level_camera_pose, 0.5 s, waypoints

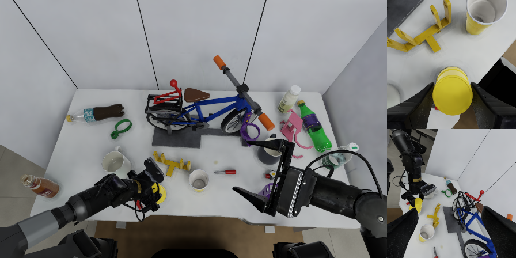R 104 443 158, -85 28 44, 29 -46 84, 95. L -142 736 184, 26 94 23, 63 1 -77, 51. Camera 850, -1 87 49, 100 1 0
R526611290415528544529454584095 L464684296526594523563501423051

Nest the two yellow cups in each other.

R526611289415528544529454584095 L489650297570567523563457435049
